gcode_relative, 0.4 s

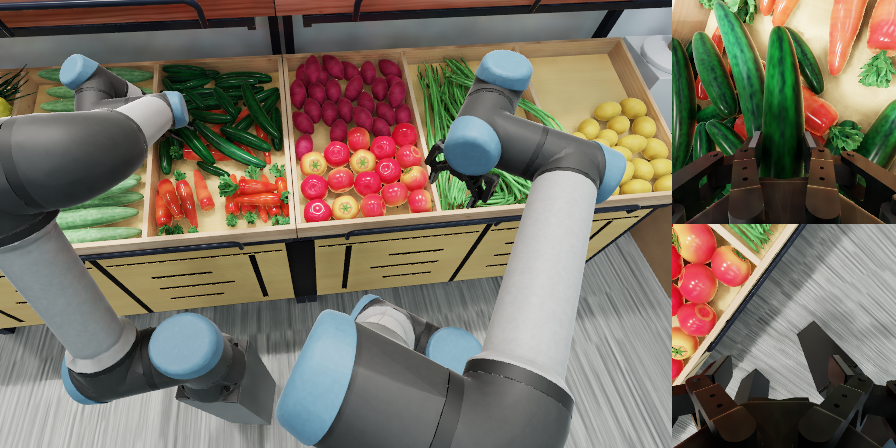R 323 -251 894, -4 0 -100, -66 -75 2, 85. L 586 428 761, 31 -42 -85, -47 71 -52, 34. Camera -171 -18 1539, 53 1 -85, 5 -100 2

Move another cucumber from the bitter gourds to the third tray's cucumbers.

T2 G91 G1 X-0.1 Y0.7 Z-11.4 A-1.5 B3.3 C-0.3 S17.2
